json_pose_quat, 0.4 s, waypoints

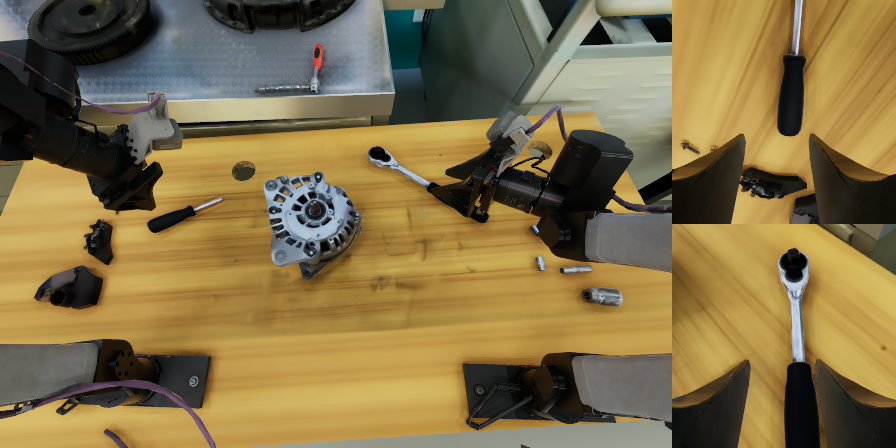R 341 -196 73, 56 79 -27, 81 -59 -5, 49. L 295 334 99, 22 -26 -94, -85 -53 -5, 48. Camera 43 -16 541, 41 3 -91, 3 -100 -3
{"right": {"position": [0.341, -0.196, 0.073], "rotation": [0.291, -0.716, -0.348, -0.531], "gripper": 0.049}, "left": {"position": [0.295, 0.334, 0.099], "rotation": [0.061, 0.860, -0.480, 0.162], "gripper": 0.048}}

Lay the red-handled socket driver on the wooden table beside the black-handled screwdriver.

{"right": {"position": [0.320, -0.164, 0.090], "rotation": [0.422, -0.754, -0.175, -0.471], "gripper": 0.057}, "left": {"position": [0.400, 0.236, 0.121], "rotation": [0.053, 0.890, -0.334, 0.306]}}
